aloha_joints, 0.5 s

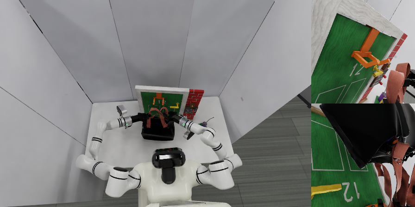R joints 14 102 -100 -121 -130 -52 8, 417 -32 324, 65 66 -37, -62 74 24, 21. L joints -23 -83 101 76 55 59 -131, 418 90 313, 35 -88 -31, -76 -46 45, 11. Camera -85 50 1371, 49 -1 -87, -6 -100 -2
[-0.408, -1.444, 1.762, 1.330, 0.963, 1.031, -2.288, 0.18, 0.249, 1.780, -1.747, -2.103, -2.268, -0.905, 0.145, 0.35]

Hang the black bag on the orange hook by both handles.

[-0.501, -1.431, 1.745, 1.212, 0.933, 1.109, -2.262, 0.00, 0.288, 1.818, -1.725, -2.129, -2.359, -0.967, 0.214, 0.00]
